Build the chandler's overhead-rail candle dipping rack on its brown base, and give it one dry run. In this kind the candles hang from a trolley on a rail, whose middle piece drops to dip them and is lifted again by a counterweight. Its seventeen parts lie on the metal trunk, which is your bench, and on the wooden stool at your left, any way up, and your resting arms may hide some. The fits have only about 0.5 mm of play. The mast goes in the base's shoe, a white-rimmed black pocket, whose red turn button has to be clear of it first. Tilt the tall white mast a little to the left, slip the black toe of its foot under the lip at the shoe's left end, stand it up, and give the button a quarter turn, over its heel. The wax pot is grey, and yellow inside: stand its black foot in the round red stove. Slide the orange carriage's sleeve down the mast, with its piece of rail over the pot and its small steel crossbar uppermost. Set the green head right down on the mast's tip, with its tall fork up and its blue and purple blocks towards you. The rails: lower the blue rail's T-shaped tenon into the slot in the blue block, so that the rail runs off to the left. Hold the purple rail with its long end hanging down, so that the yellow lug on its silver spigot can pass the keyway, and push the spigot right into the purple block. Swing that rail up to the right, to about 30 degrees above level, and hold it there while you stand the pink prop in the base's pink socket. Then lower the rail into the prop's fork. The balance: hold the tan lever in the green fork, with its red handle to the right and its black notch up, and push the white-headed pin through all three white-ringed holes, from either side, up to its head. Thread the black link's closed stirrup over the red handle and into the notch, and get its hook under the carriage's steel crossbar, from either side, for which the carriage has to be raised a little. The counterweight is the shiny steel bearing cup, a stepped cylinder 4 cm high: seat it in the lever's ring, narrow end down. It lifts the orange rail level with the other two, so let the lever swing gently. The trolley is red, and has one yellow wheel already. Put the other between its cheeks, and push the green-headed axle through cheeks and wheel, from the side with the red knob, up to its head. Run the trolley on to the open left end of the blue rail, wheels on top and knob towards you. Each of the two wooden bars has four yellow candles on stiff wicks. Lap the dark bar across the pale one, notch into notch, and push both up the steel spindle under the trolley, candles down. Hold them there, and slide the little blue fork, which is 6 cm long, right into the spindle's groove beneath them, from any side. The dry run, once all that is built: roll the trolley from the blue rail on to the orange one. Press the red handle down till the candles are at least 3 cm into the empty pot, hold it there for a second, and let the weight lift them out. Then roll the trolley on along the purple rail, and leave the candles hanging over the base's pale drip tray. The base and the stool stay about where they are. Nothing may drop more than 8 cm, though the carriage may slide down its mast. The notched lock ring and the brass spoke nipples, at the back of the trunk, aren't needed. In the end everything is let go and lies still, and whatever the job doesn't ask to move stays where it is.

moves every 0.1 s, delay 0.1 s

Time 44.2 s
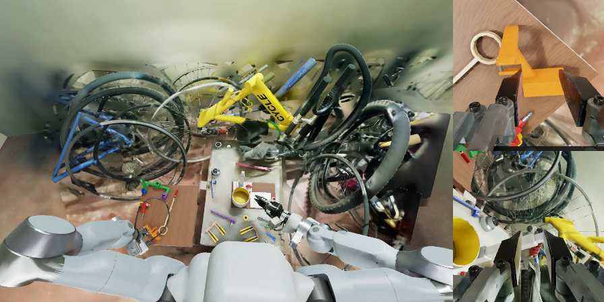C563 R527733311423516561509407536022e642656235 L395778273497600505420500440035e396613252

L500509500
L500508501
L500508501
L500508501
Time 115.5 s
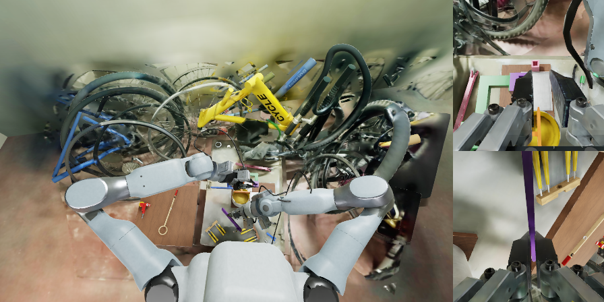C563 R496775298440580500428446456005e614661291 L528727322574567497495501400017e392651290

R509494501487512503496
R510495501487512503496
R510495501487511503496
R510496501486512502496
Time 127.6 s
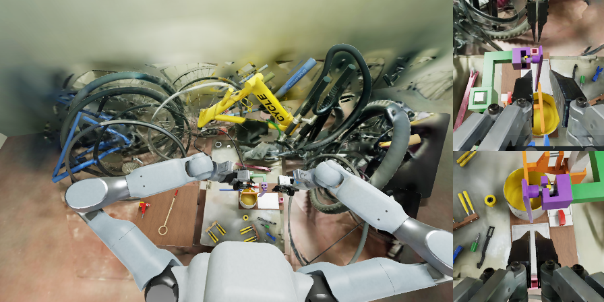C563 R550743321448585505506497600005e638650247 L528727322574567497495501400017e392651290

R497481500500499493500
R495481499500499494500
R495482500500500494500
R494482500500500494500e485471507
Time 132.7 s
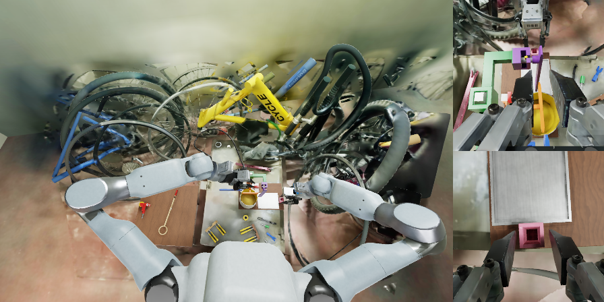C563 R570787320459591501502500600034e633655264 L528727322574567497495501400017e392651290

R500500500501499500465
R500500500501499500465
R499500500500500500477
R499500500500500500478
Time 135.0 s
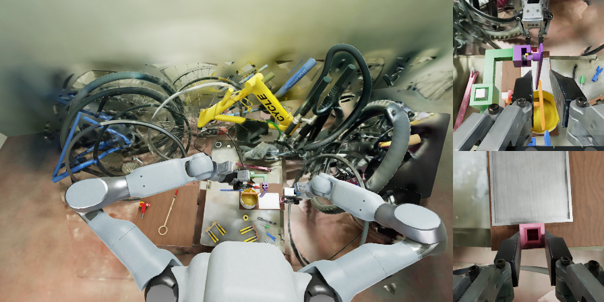C563 R571787320460592501503500600022e633655263 L528727322574567497495501400017e392651290

R499497500
R496498500500500499490
R493499501
R493499501
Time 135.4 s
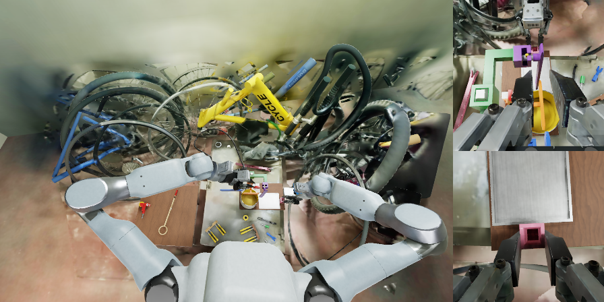C563 R571787320462593501503500600022e633654264 L528727322574567497495501400017e392651290

R490497502
R487497502501501501490
R487497502
R500500500500500500490
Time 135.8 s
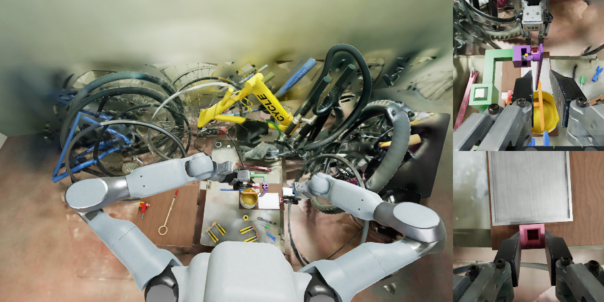C563 R570787320463593501504500600022e633654264 L528727322574567497495501400017e392651290

hold
hold
hold
hold
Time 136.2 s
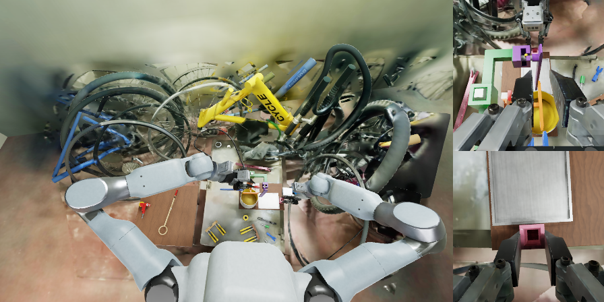C563 R570787320463593501504500600022e633654264 L528727322574567497495501400017e392651290

R498497500
R498495500
R498493500
R498492499
R498495499
R498497499
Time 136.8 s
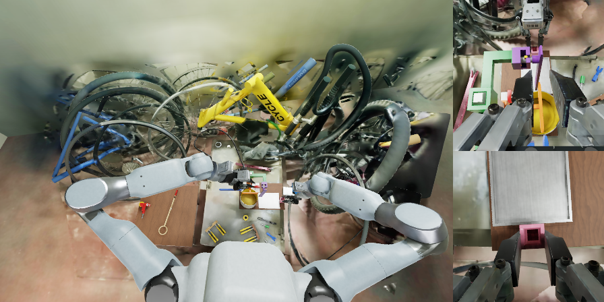C563 R570785320463593501504500600022e633653264 L528727322574567497495501400017e392651290

R498498499
R498498499
R498498499
R498498499
R498499500
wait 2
R495500500
R492500500
R490500501
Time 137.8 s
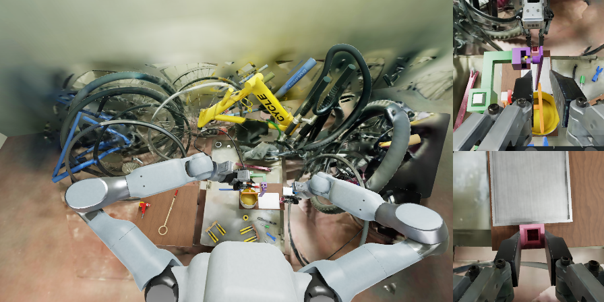C563 R570785319464593501504501600022e633653264 L528727322574567497495501400017e392651290

R488499502501501501490
R488498502
R488497502
R488497502
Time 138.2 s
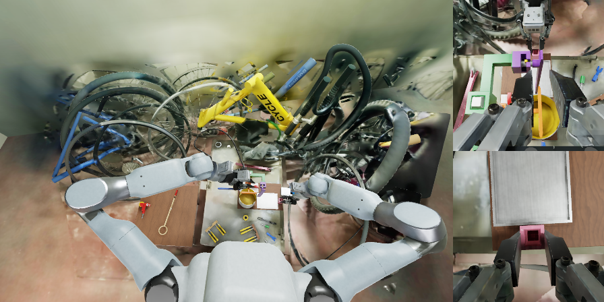C563 R568786319464593501506501600022e632653265 L528727322574567497495501400017e392651290

R487498502
R487498502
R488498502
R488498501500500501490
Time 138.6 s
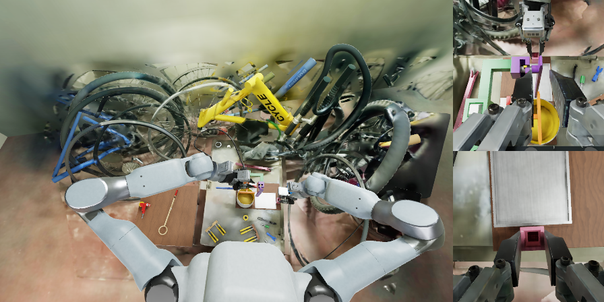C563 R565786320464593502506501600022e631653266 L528727322574567497495501400017e392651290

R487498501
R487498501
R487498502
R488498501501500501490
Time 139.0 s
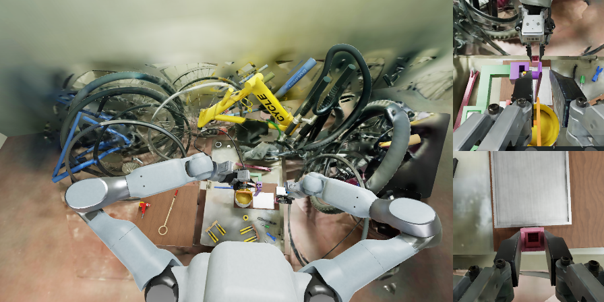C563 R562786320464593501506501600022e630653268 L528727322574567497495501400017e392651290

R488498501
R490499500
R493499500
R495499500
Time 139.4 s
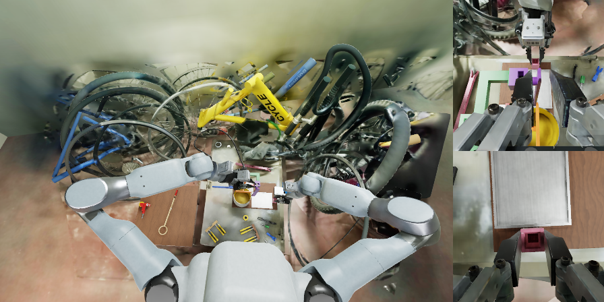C563 R560785320464593502507500600022e630653269 L528727322574567497495501400017e392651290

R495499500
R495499500
R495499500
R495499500
R495499500
R496499500
R497500500499500501490
R497500500
R497500500
R497500500
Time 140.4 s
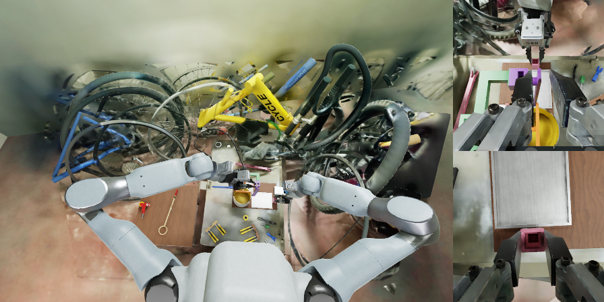C563 R560785320464593501507501600022e629653269 L528727322574567497495501400017e392651290

R497500500
R497500500
R497500500
R497500500
R497500500
R497500500500500501514
R497500500500500501513
R498500500501500501510
R502503499
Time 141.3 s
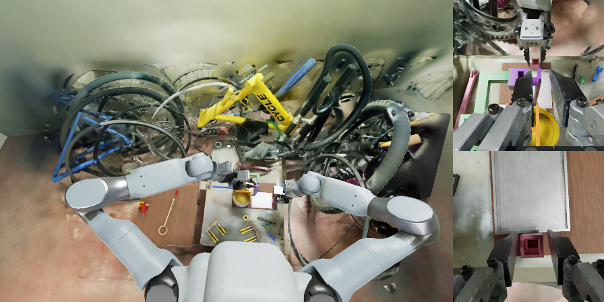C563 R558785321462593502507501600032e629653269 L528727322574567497495501400017e392651290

R503503499
R503503499
R503503499
R503503499
R504503499
R504503499
R503503499
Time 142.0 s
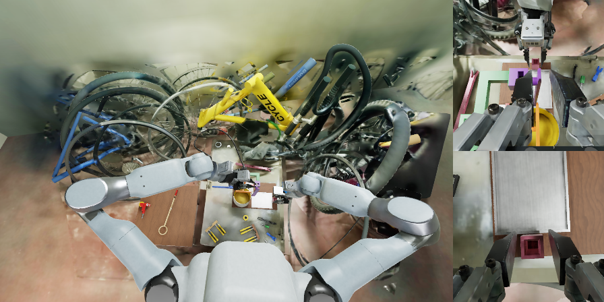C563 R558785321462592502507501600033e630653269 L528727322574567497495501400017e392651290

R502502499
R502502499
R502502499
R503502499
R503502499
R502502500
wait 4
R505493500
R508485500500500499500
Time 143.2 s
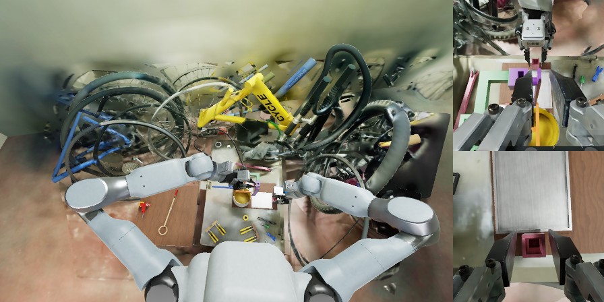C563 R559785320462593502507501600033e630653268 L528727322574567497495501400017e392651290

R508480501
R507480500
R497477501500500506500
R487473502501500512500
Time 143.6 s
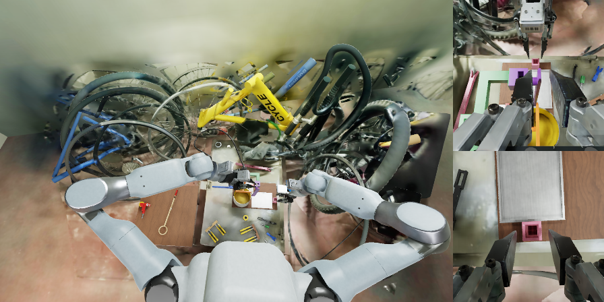C563 R561777320461592501507501600033e632651263 L528727322574567497495501400017e392651290

R481474504503501516500
R477475504503501517500
R473477502503500518491
R471478502503500518491
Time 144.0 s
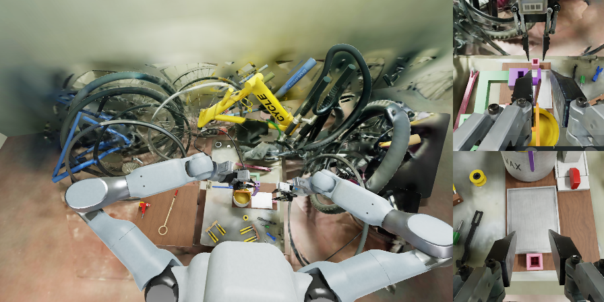C563 R552767321441581504507500600032e636654256 L528727322574567497495501400017e392651290

R473481501502500517489
R473481502502500517493
R476483503502500518500
R478485503502500518500
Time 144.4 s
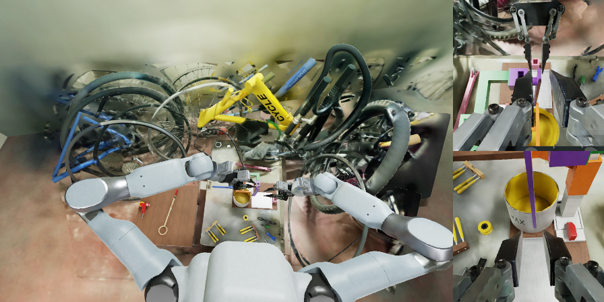C563 R540758322422562506506498600021e638659254 L528727322574567497495501400017e392651290

R489493501501501509500
R498500500
hold
hold
